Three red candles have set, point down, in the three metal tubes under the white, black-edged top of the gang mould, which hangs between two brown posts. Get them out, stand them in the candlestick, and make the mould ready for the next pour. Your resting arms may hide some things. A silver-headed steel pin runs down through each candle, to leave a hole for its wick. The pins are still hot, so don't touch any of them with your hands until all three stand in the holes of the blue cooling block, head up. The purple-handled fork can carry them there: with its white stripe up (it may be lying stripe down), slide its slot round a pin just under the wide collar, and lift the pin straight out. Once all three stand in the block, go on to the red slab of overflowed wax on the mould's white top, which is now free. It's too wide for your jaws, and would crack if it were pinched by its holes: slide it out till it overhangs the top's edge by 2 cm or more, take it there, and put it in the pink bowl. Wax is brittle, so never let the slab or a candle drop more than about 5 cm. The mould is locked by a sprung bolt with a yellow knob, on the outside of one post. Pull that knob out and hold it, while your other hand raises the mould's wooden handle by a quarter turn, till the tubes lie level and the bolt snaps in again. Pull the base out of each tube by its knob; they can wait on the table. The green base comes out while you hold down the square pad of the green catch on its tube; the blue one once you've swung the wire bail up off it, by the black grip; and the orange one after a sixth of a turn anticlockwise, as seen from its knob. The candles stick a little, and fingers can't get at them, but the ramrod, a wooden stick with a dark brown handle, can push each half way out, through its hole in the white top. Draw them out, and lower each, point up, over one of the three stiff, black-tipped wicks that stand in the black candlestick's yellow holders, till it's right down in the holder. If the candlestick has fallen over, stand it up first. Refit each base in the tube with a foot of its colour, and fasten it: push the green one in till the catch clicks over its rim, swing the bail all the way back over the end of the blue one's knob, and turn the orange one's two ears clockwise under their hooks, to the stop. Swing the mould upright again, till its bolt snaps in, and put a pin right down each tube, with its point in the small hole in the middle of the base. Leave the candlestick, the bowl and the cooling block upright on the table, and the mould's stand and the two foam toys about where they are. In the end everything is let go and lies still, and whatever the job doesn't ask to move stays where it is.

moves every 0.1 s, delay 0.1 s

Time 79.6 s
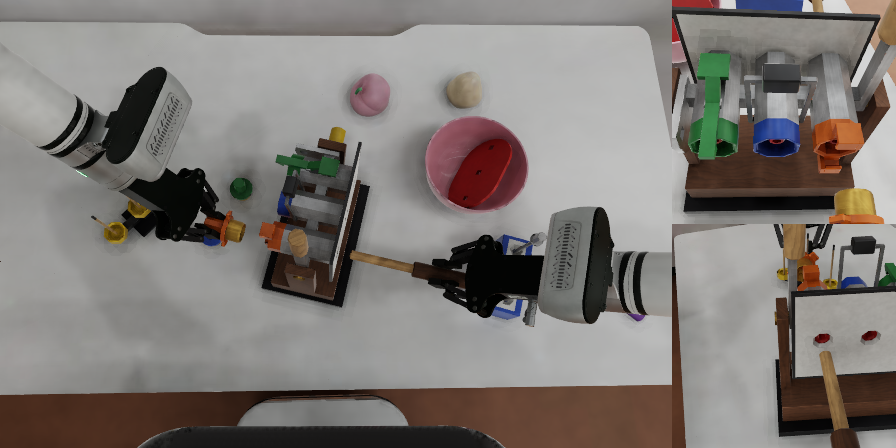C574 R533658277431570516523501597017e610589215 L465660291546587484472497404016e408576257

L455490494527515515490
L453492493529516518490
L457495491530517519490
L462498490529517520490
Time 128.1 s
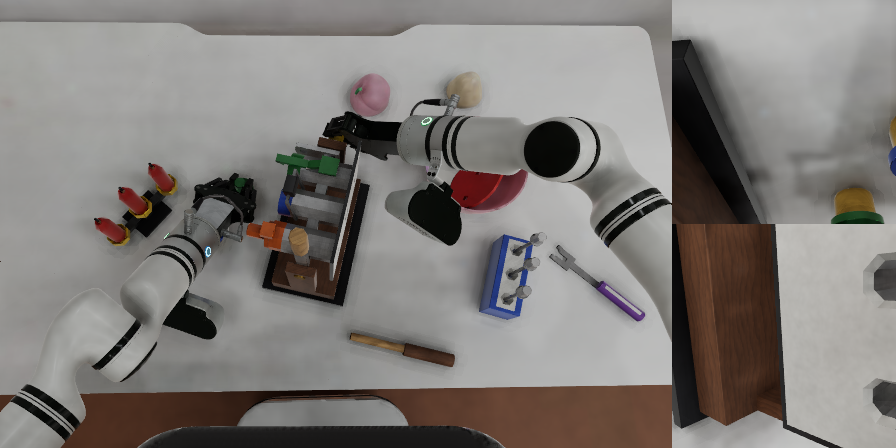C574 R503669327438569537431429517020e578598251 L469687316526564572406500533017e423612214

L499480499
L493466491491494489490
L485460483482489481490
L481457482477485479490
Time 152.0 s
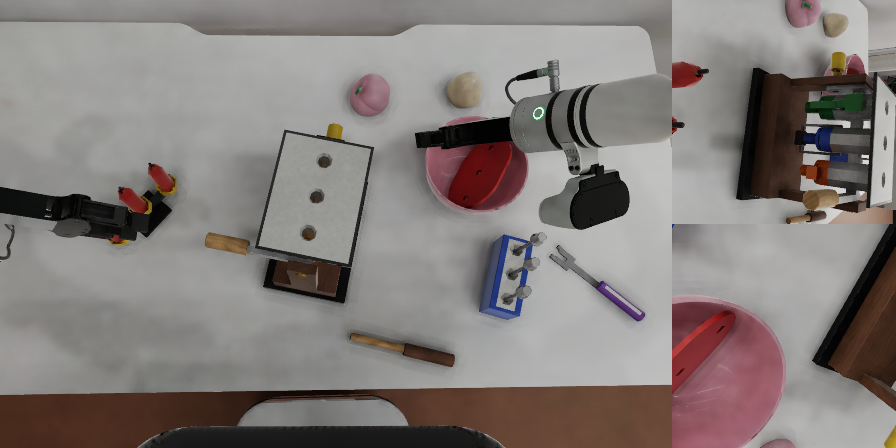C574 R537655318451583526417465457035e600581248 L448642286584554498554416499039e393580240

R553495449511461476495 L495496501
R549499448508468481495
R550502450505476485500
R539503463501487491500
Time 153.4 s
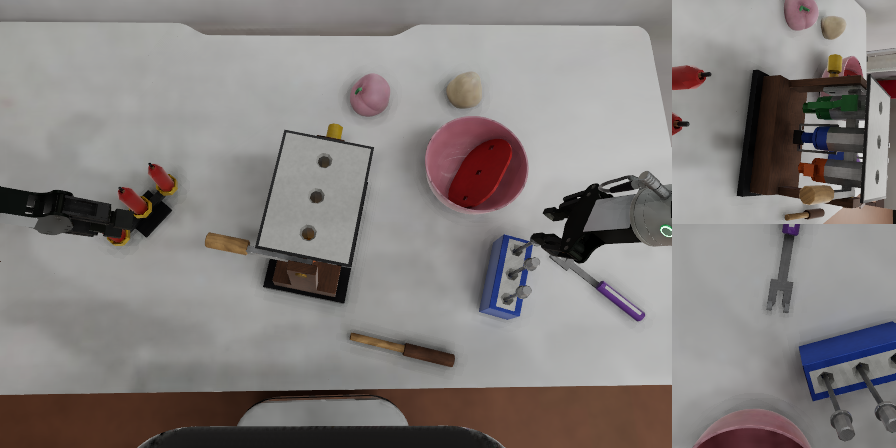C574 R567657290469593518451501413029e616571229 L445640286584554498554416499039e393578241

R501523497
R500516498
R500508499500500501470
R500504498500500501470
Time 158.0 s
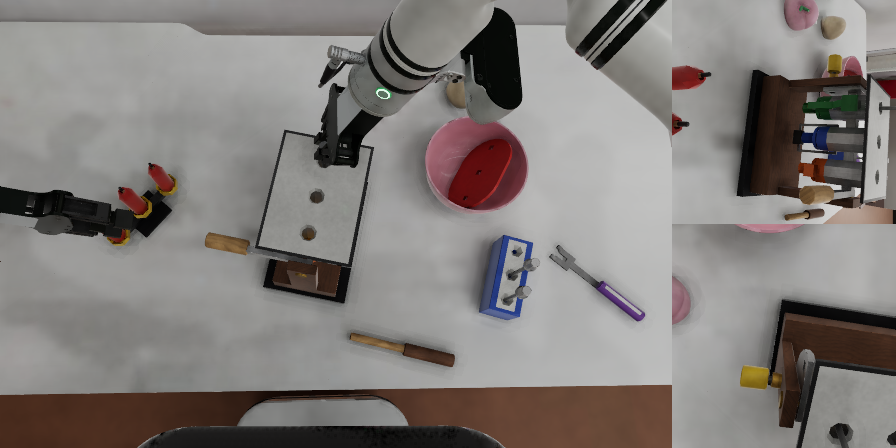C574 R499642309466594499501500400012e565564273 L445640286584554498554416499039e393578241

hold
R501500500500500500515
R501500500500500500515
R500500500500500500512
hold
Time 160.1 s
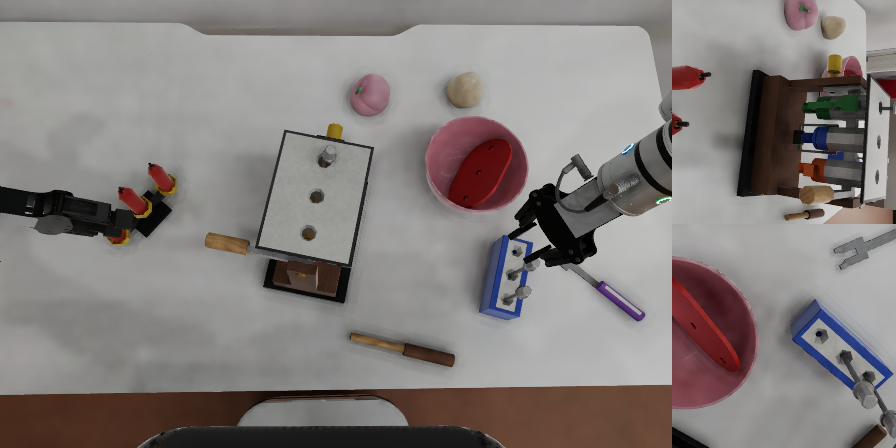C574 R558651283469594484548501412025e606568250 L445640286584554498554416499039e393578241

R512503494
R504501498
hold
hold
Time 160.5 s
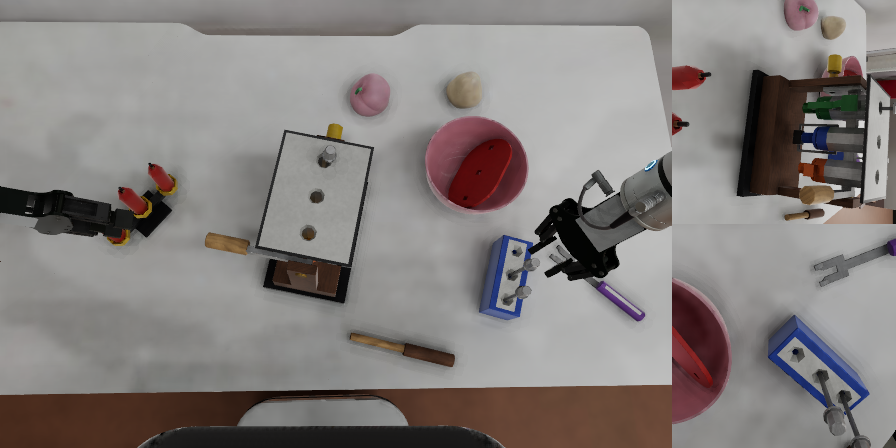C574 R565653280470594482551500414025e609568246 L445640286584554498554416499039e393578241

R500507501
R500515501
R500523499
R500527500
R500522500
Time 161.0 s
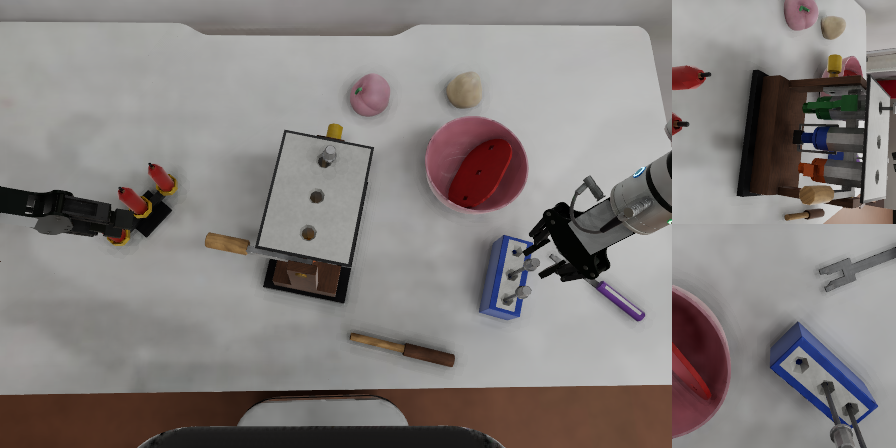C574 R565660280470594483551500414025e608571246 L445640286584554498554416499039e393578241

R499516499
R499508500500500500474
R500503499500500500474
R500500500500500500486
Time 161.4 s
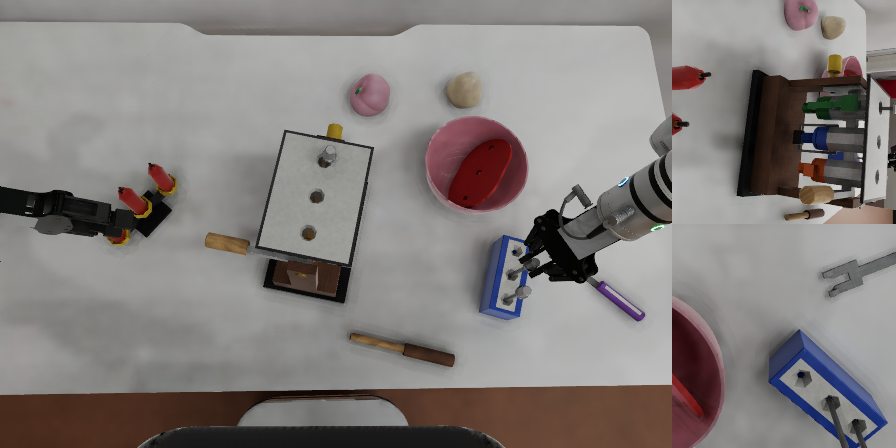C574 R565665280470594482551500414013e606574246 L445640286584554498554416499039e393578241

R500500500500500500489
R500500500500500500489
R500500500500500500489
R500490500
R500479500
R500466501
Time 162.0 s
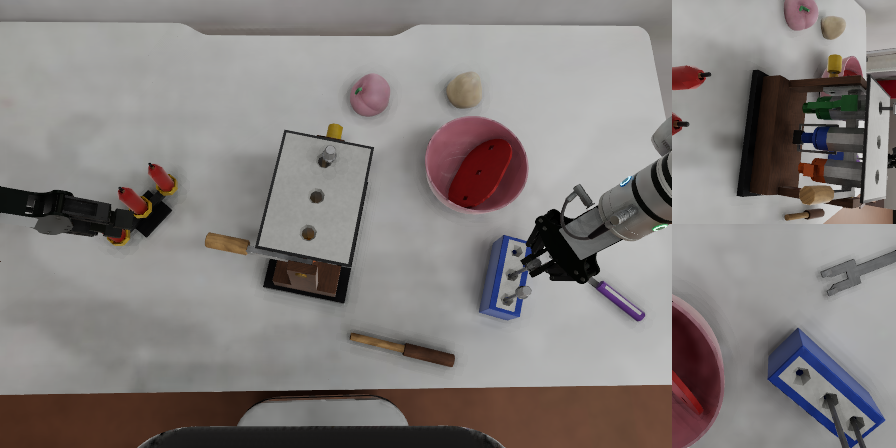C574 R565664280470594482551500414011e606574246 L445640286584554498554416499039e393578241

R499459501
R488452505
R478448509
R465446513
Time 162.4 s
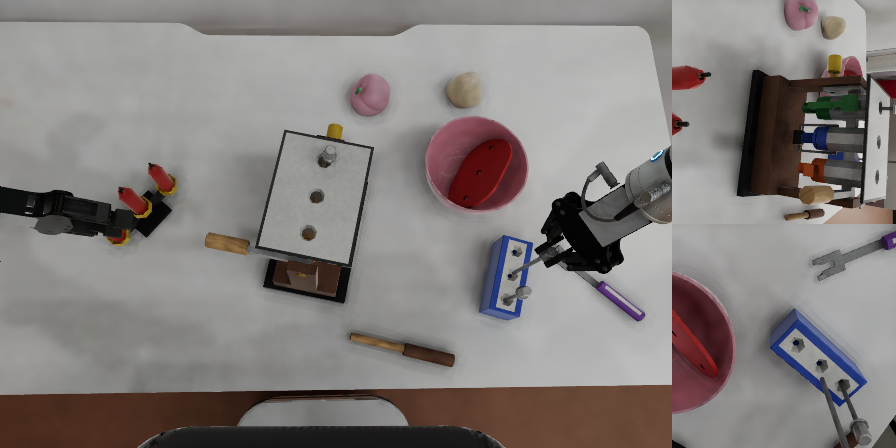C574 R563649280470594482550499413011e609566247 L445640286584554498554416499039e393578241

R459447514
R450451516
R446456517
R440465516
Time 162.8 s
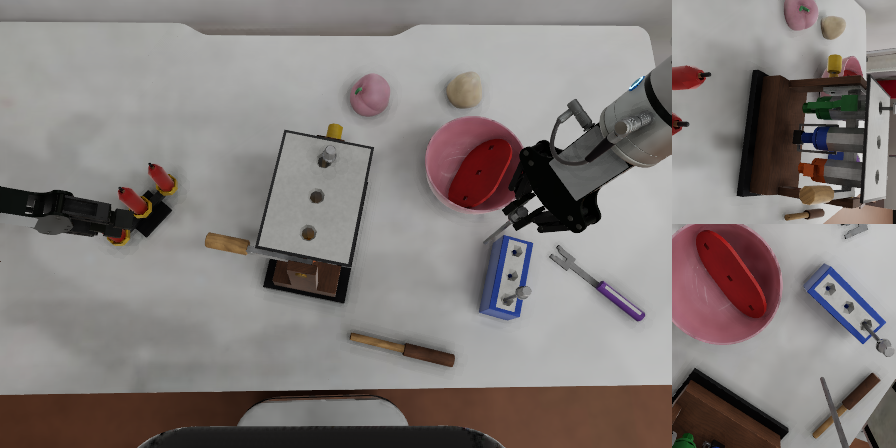C574 R545626286470594482550500413011e599556259 L445640286584554498554416499039e393578241

R437471515
R434479515
R432484515
R435494513
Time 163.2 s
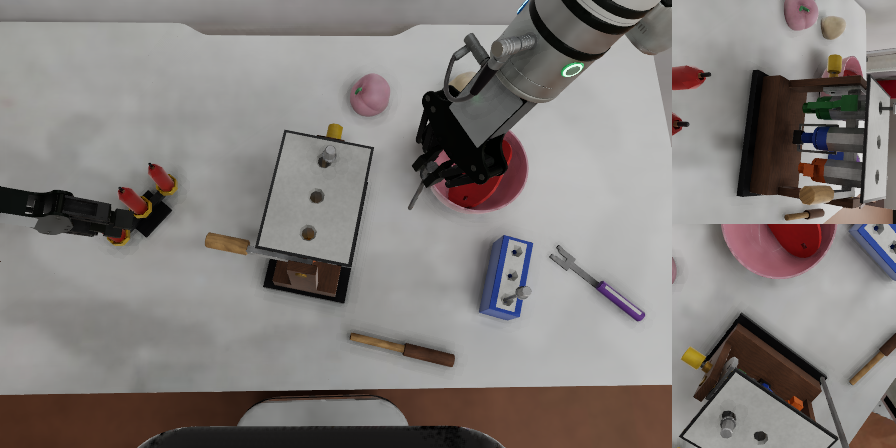C574 R520616293470594483550500414011e580550270 L445640286584554498554416499039e393578241

R437500511
R454506507
R468508503
R487506502
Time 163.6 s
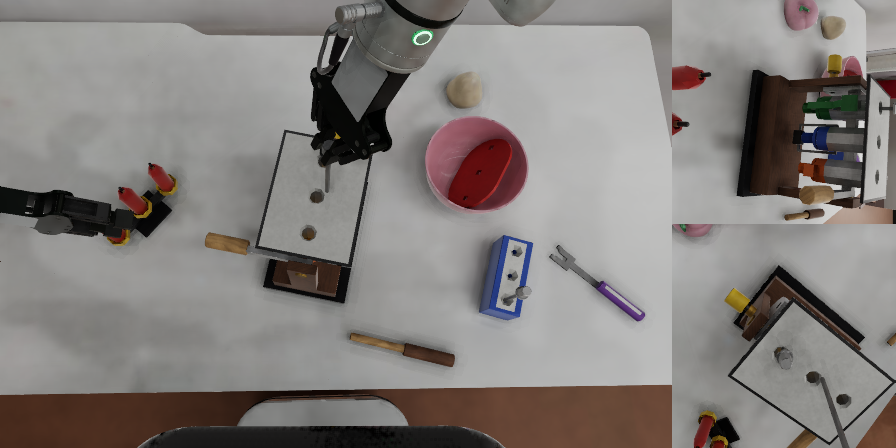C574 R500615297469594482551501414011e560548275 L445640286584554498554416499039e393578241

R494502499
hold
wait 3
R500505500
R500509500
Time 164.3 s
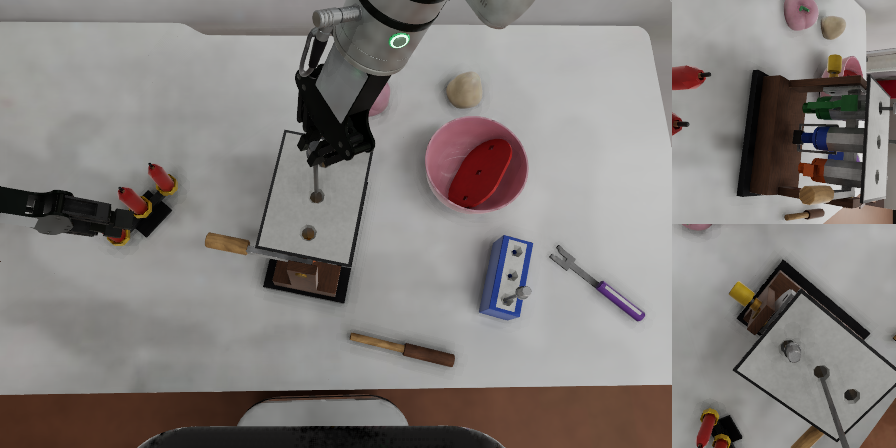C574 R497617297470594482551500414011e557549275 L445640286584554498554416499039e393578241

R501520500
R501529500
R501533499
R500532498
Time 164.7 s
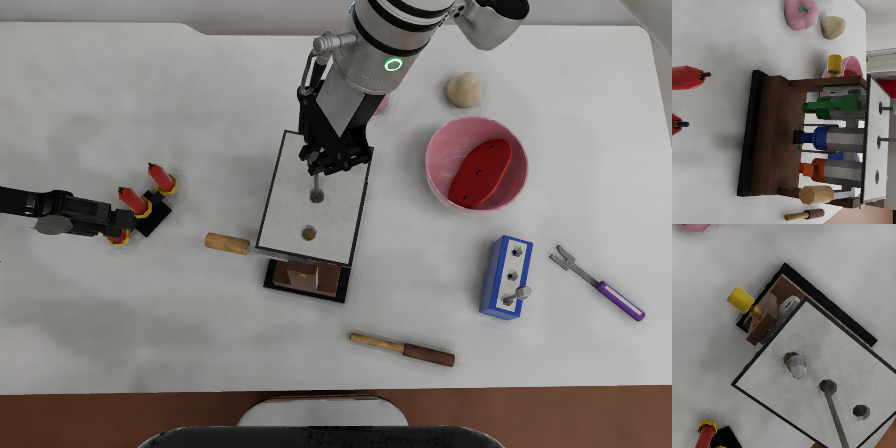C574 R497626298470594483551501414011e558554275 L445640286584554498554416499039e393578241

R500528498
R500525498
R500520499
R500518499
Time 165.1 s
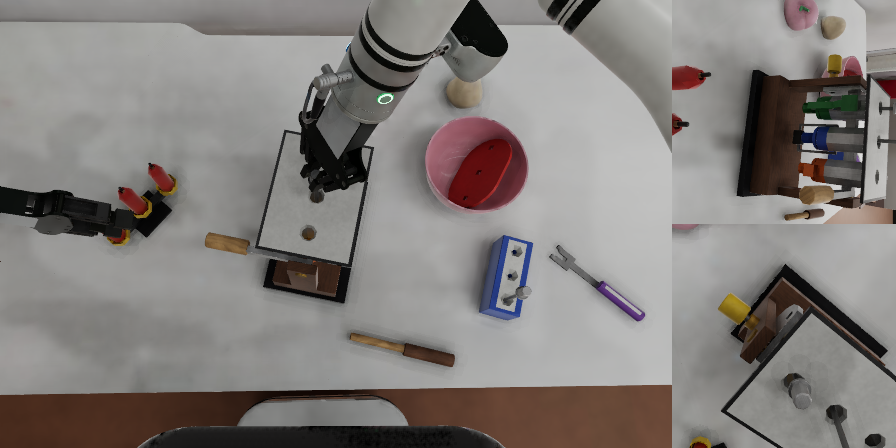C574 R497636298470594483551501414011e558559274 L445640286584554498554416499039e393578241

R501514500
R501511500
R500506500
R500502500
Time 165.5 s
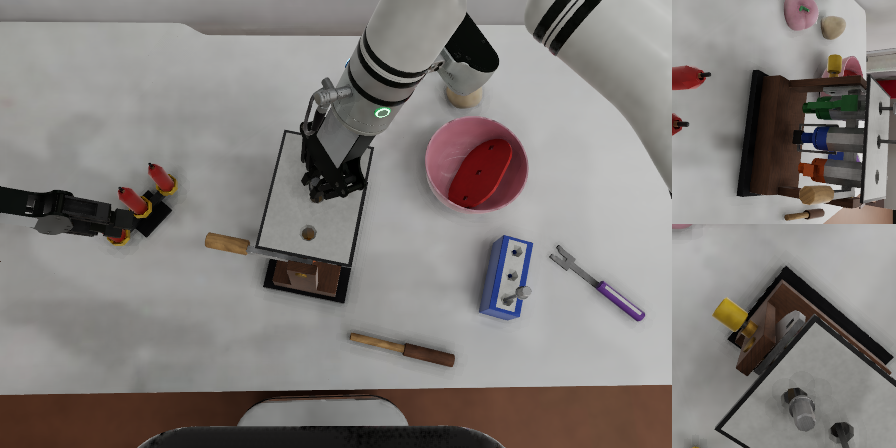C574 R497641297470594483551500414011e558563274 L445640286584554498554416499039e393578241

hold
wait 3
R500500500499500500515
R500500500499500500515
R499500499500500500513
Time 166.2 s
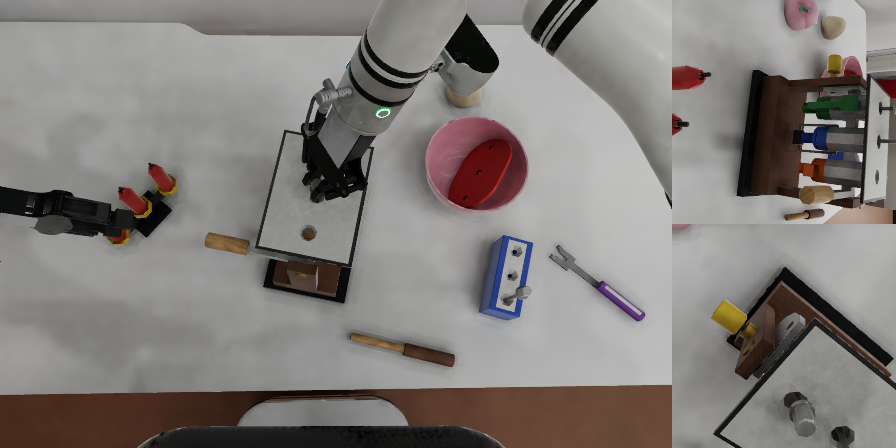C574 R497642298470594482551500414018e557563274 L445640286584554498554416499039e393578241

R499499499
R501491501
R502482502
R507480499
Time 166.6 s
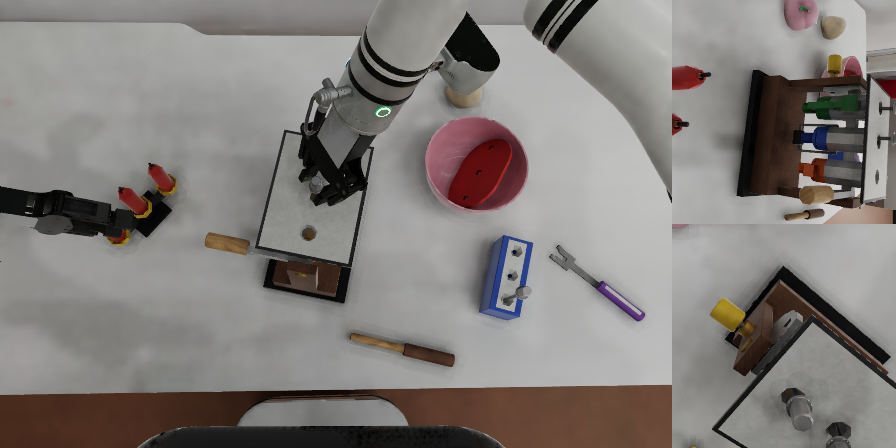C574 R497640297470594482551500414025e558562274 L445640286584554498554416499039e393578241

R514484496
R532497490
R546507485500500499500
R557514481
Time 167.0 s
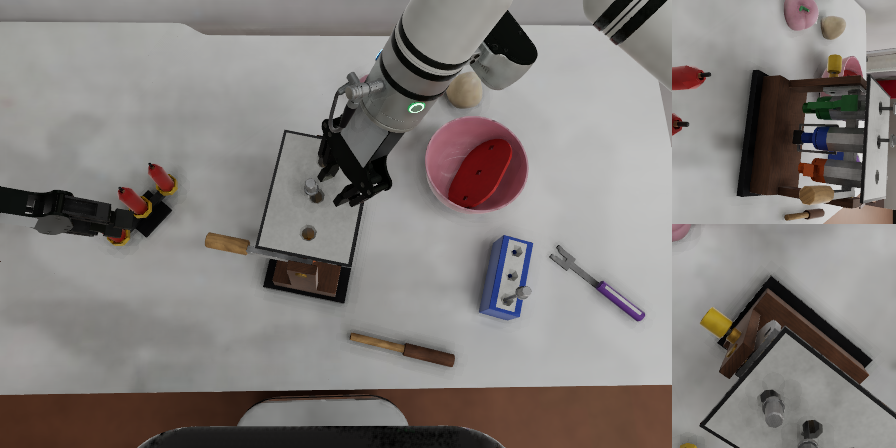C574 R505636294470594482552500414025e568561273 L445640286584554498554416499039e393578241

R561516479500501498500
R563518477
R562518476
R561519475500501498500
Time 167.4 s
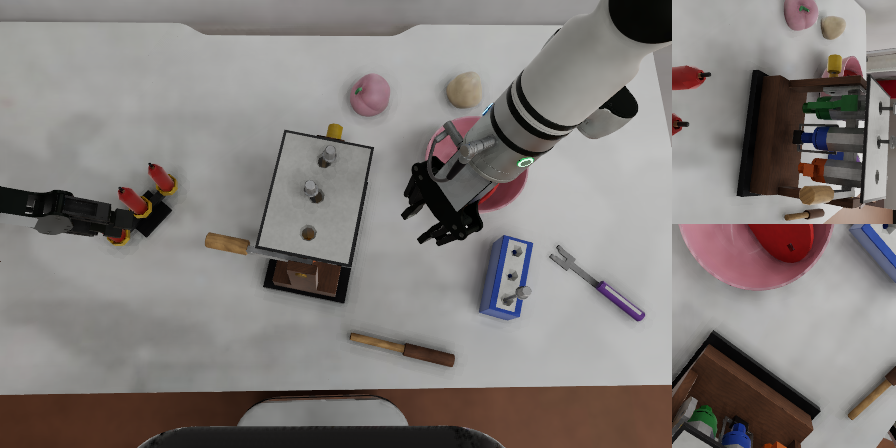C574 R525641287471594482552499414025e588565266 L445640286584554498554416499039e393578241

R561520474
R556519474
R553519475500501498500
R538514481
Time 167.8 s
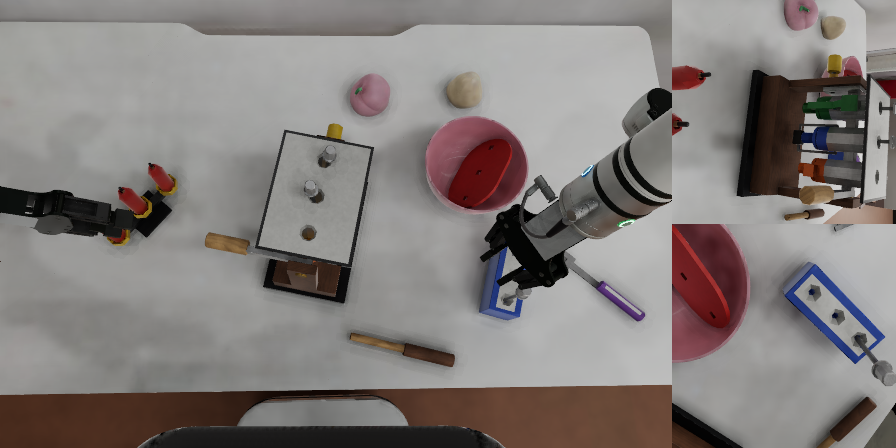C574 R551650275473595482552499414025e606566250 L445640286584554498554416499039e393578241

R526510486
R511504494
R505502498
hold
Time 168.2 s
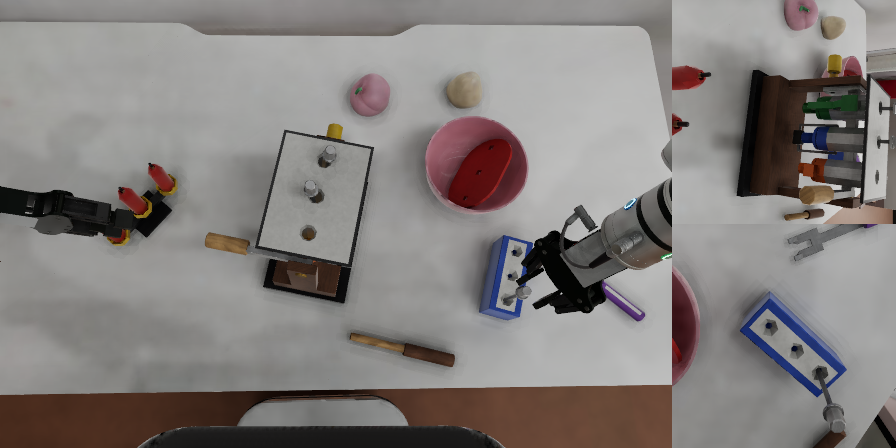C574 R560653270474595482551498414025e611567243 L445640286584554498554416499039e393578241

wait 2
R501508501
R502515501
R502523500
R502527500
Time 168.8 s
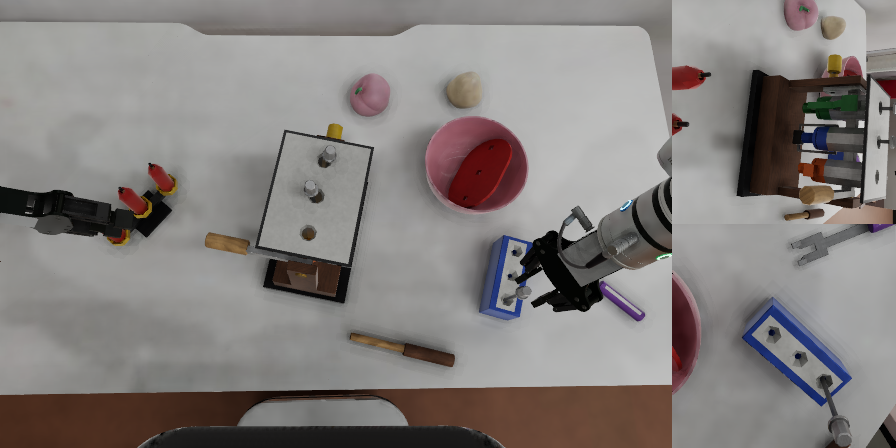C574 R561656271474595483551498414025e611568243 L445640286584554498554416499039e393578241

R501523499
R500516498
R499508499500500500474
R499503499500500500474
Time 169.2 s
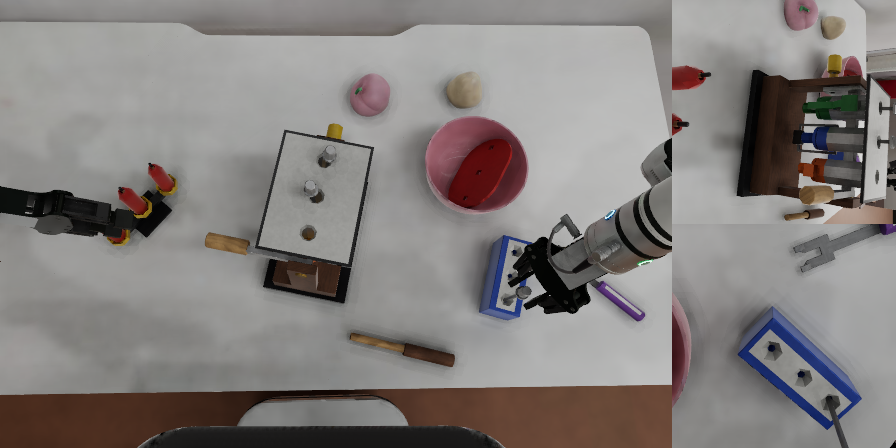C574 R562665271474595483551498414020e610573242 L445640286584554498554416499039e393578241

R499501499500500500486
R499501499500500500489
R499501499500501500489
R499501499500501500489
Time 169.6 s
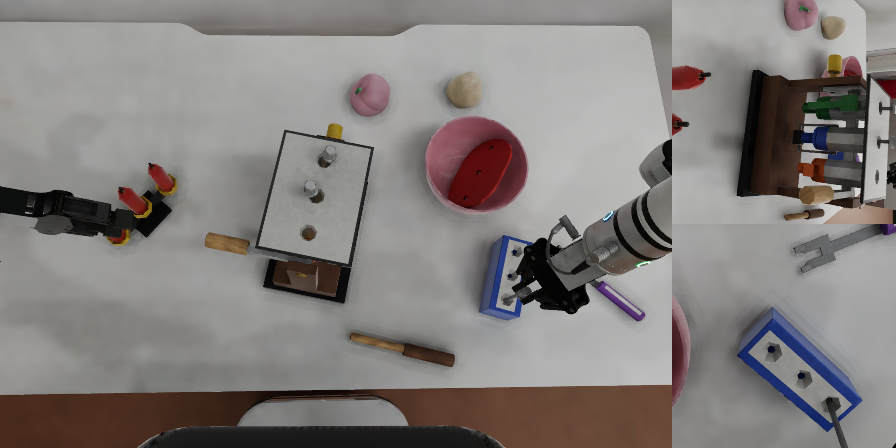C574 R562665271474595483551498414011e610573242 L445640286584554498554416499039e393578241

R499490499
R498480499
R498467500
R497460500
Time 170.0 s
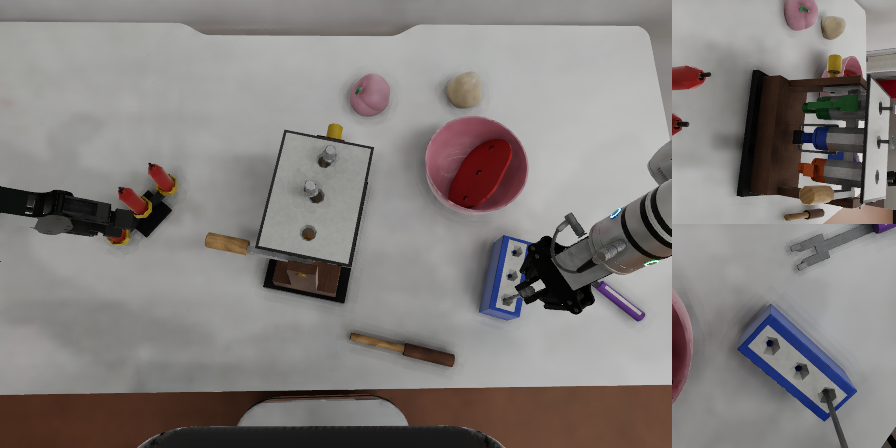C574 R561660271474595483550498414011e611570242 L445640286584554498554416499039e393578241

R488453504
R479449507
R467447510
R460447511501498501490
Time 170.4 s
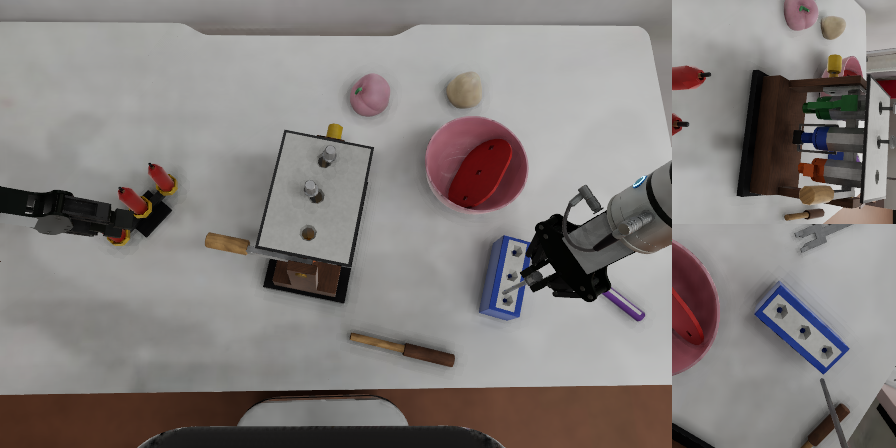C574 R555641273474595483549498413011e610561247 L445640286584554498554416499039e393578241

R452452513501498502490
R449457514
R442465514
R438471514
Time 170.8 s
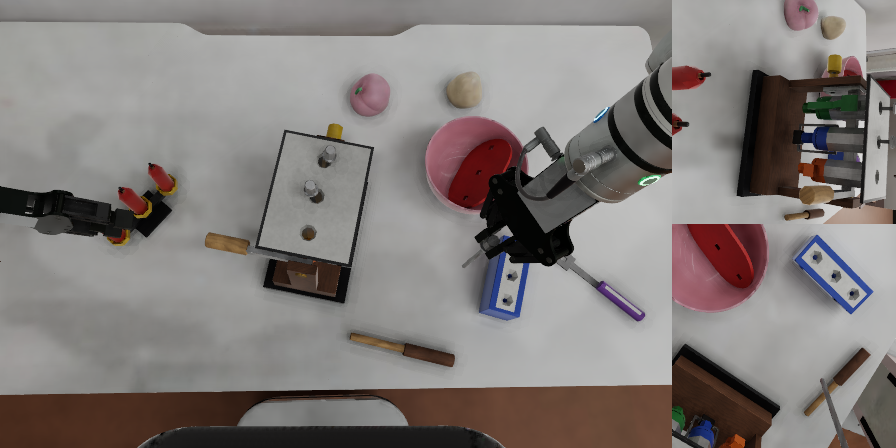C574 R536623278473595483549499413011e599553260 L445640286584554498554416499039e393578241

R434479513500497501490
R433484512
R436494510499499501490
R439501509
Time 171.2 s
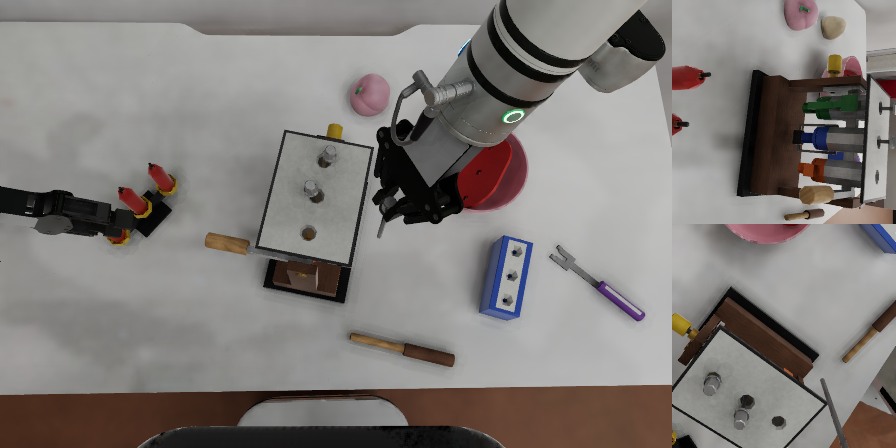C574 R511615284472594483550500414011e578549271 L445640286584554498554416499039e393578241

R456507505
R470508501500499501490
R487506500
R495503500
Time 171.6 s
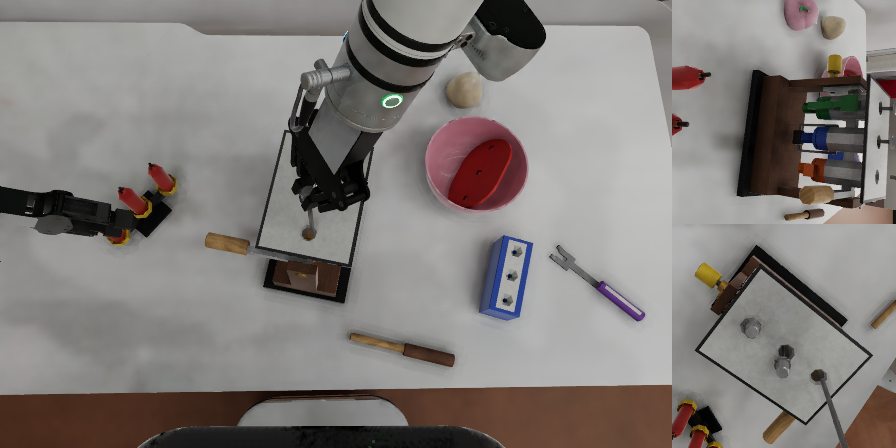C574 R495616286471594482550500414011e563549275 L445640286584554498554416499039e393578241

R500501500
hold
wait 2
R500505499
R501510500499500501490
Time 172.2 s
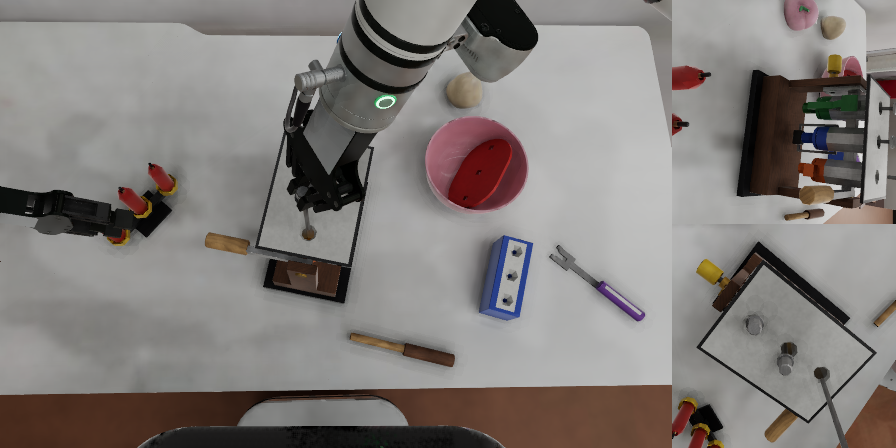C574 R494617287470594482551500414011e563550275 L445640286584554498554416499039e393578241

R501521500
R501530500
R501532498
R501532498
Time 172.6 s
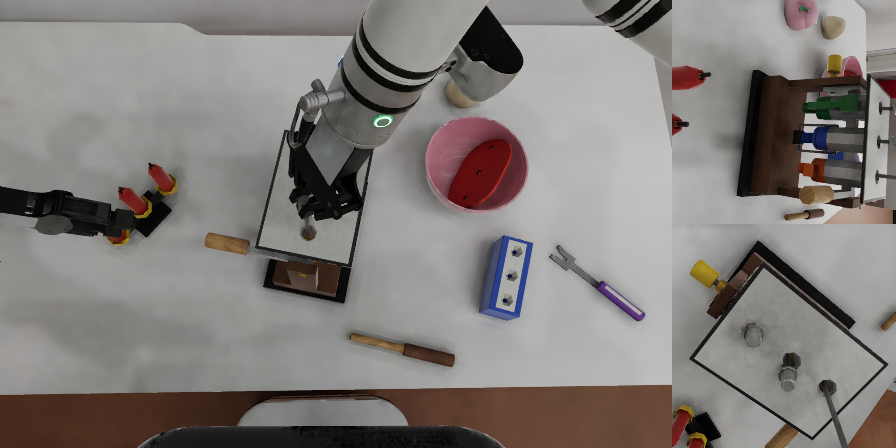C574 R495626287470594482551500414011e564555274 L445640286584554498554416499039e393578241

R500528499
R500525499
R500520499
R501518499
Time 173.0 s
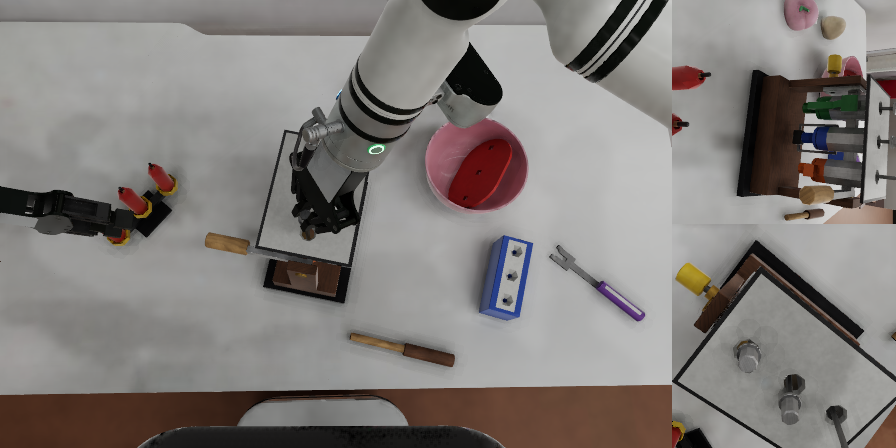C574 R494635287470594482551500414011e564561274 L445640286584554498554416499039e393578241

R500513500
R500511500
R500506500
R501503499
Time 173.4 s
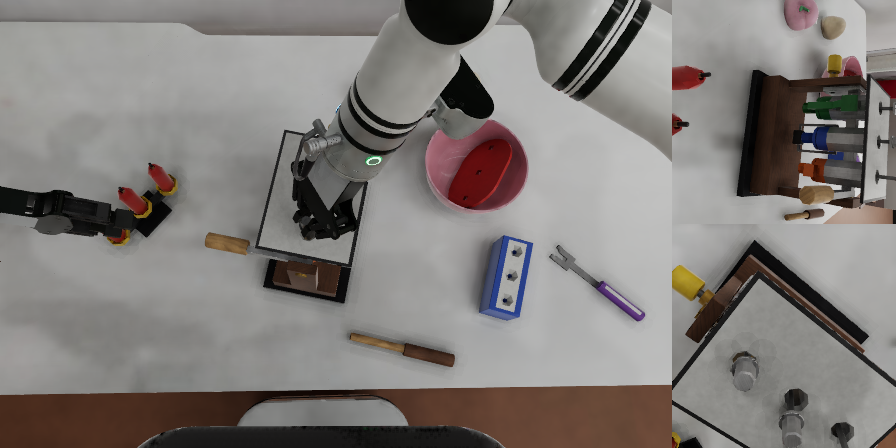C574 R494641286470593482551500414011e564564273 L445640286584554498554416499039e393578241

hold
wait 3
R500500500500500500515
R500500500500500500515
R500500500500500500513
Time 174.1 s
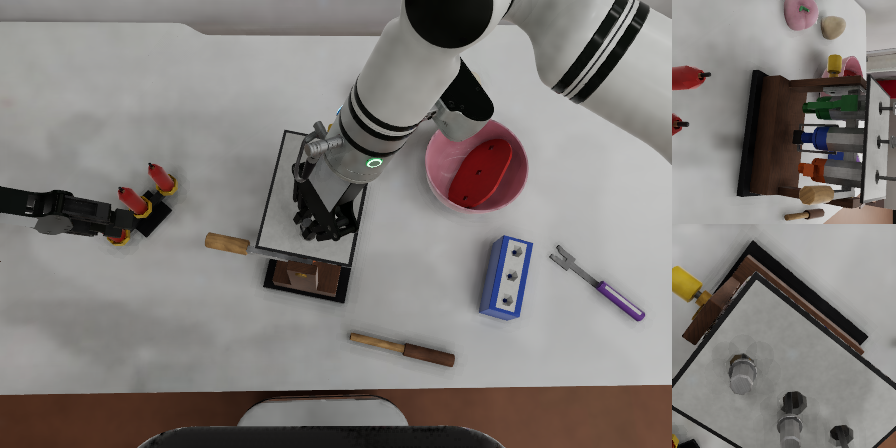C574 R495642286470593482551499414012e564564273 L445640286584554498554416499039e393578241

hold
R500491501
R501481501
R509468503
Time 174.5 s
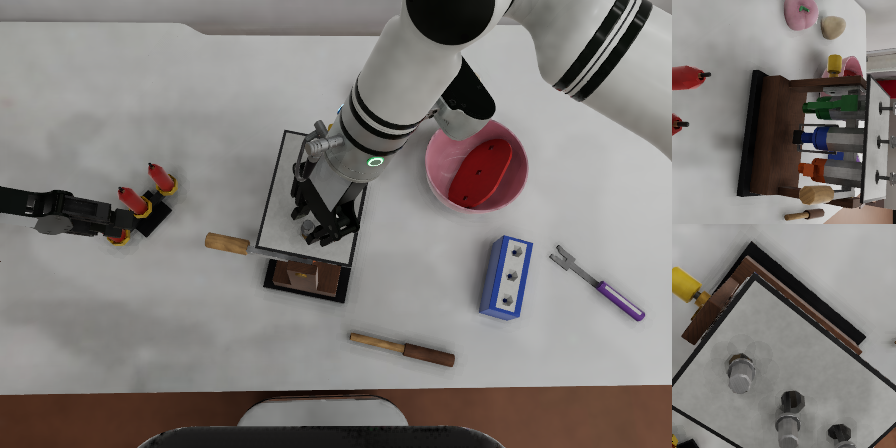C574 R495640286470593481551499414025e565563273 L445640286584554498554416499039e393578241

R518462505
R529460506
R535460504
R529470500
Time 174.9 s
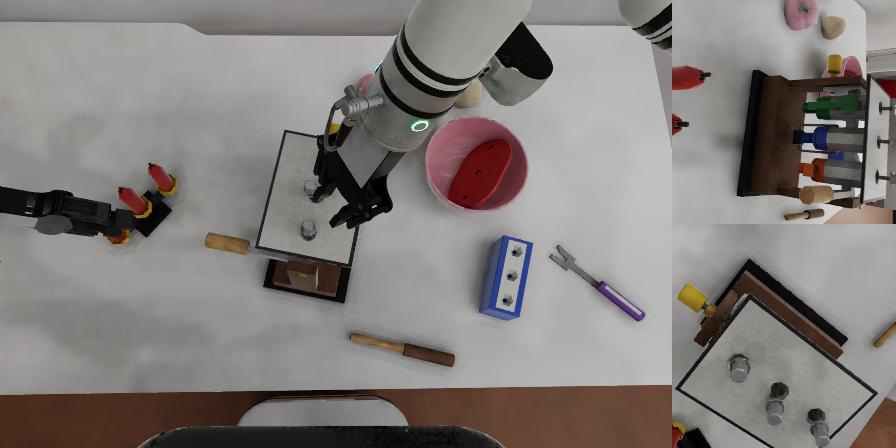C574 R503625287470593481551499414025e570556273 L445640286584554498554416499039e393578241

R520481498
R509491497
R503496500
R500499499
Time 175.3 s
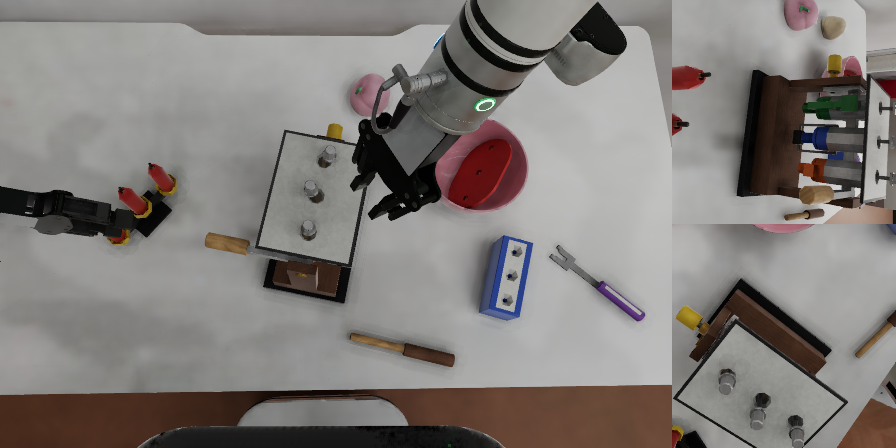C574 R510619287470594482551499414025e576552272 L445640286584554498554416499039e393578241

hold
hold
hold
hold
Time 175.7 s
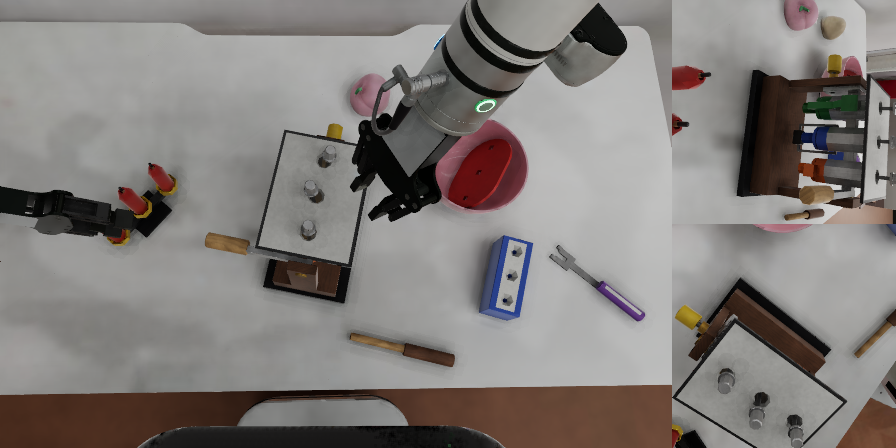C574 R510619287470594482551499414025e577552272 L445640286584554498554416499039e393578241

hold
hold
hold
hold
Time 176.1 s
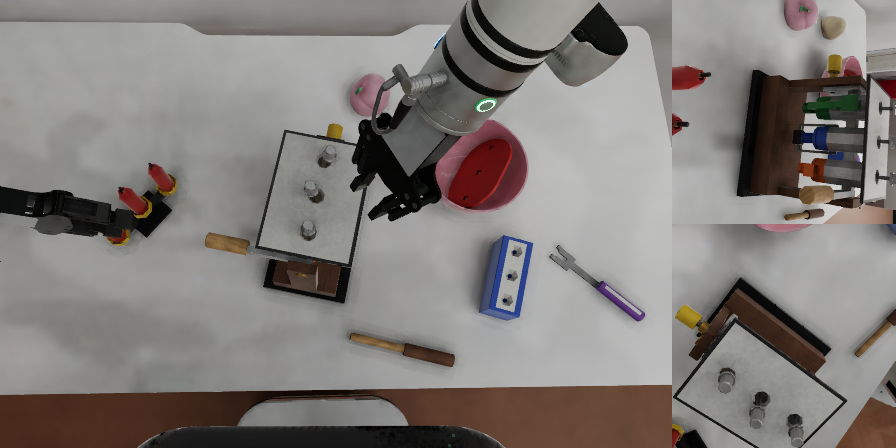C574 R510619287470593482551500414025e577552272 L445640286584554498554416499039e393578241

hold
hold
hold
hold
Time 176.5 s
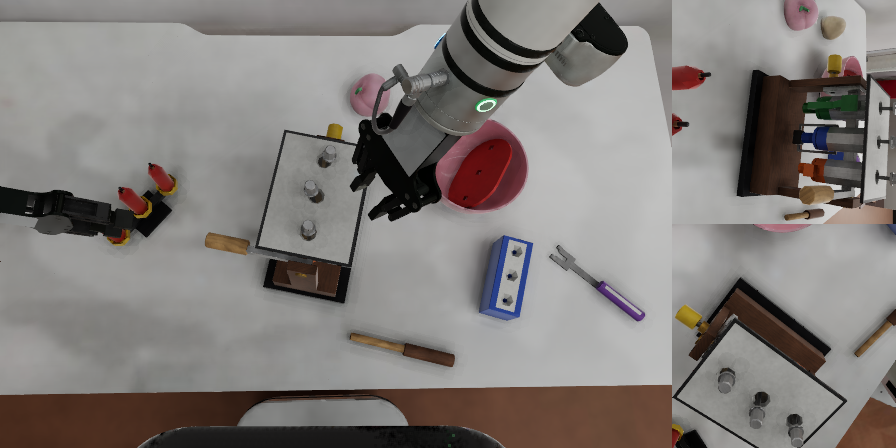C574 R510619287470593482551499414025e577552272 L445640286584554498554416499039e393578241

hold
hold
hold
hold
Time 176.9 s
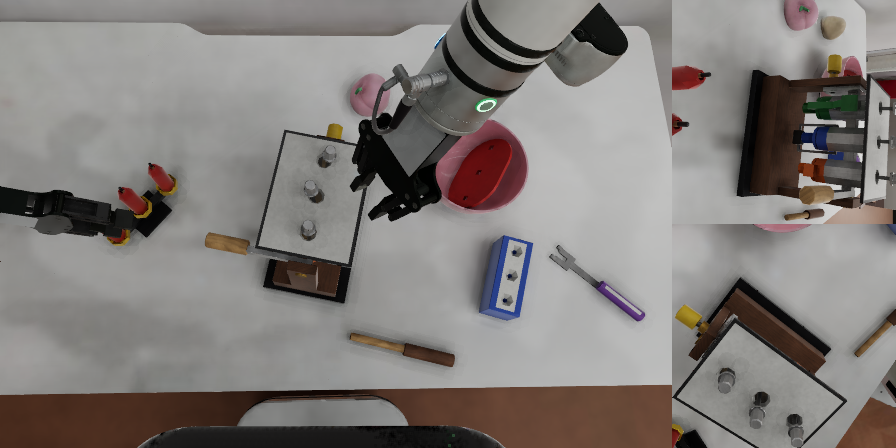C574 R510619287470593482551499414025e577552272 L445640286584554498554416499039e393578241

done
